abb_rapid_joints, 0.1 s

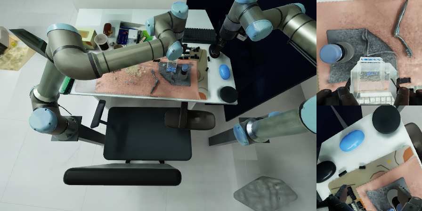R joints 108 -92 103 -102 -90 -41, 409 -320 244, 0 1 -100, -86 51 0, 87. L joints 24 -46 52 -97 -90 -57, 437 -78 157, 0 0 -100, 14 99 0, 64. Camera -176 15 957, 33 0 -94, 1 -100 0
T_ROB_R: MoveAbsJ [107.6,-91.7,103.2,-102.3,-90.2,-40.8], vmax, fine, tool0;
T_ROB_R: g_MoveTo 87.2;
T_ROB_L: MoveAbsJ [23.5,-45.7,51.6,-96.9,-90.4,-57.5], vmax, fine, tool0;
T_ROB_L: g_MoveTo 64.0;

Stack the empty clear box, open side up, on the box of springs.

T_ROB_R: g_MoveTo 87.6;
T_ROB_L: MoveAbsJ [23.4,-45.6,52.0,-97.3,-90.4,-57.6], vmax, fine, tool0;
T_ROB_L: g_MoveTo 23.7;
